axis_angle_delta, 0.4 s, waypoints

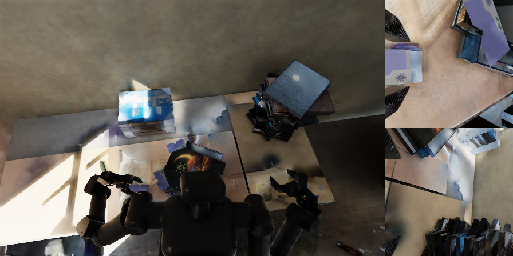R 264 -450 306, 75 30 -59, 36 -93 -2, 103. L 218 355 69, -8 -57 -82, -99 14 0, 69. Camera -101 36 1538, 46 -1 -89, 1 -100 1

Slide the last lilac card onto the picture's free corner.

left position: 0.0 0.0 0.0; rotation: -0.03 1.00 -0.07 0.3; gripper: 9.4
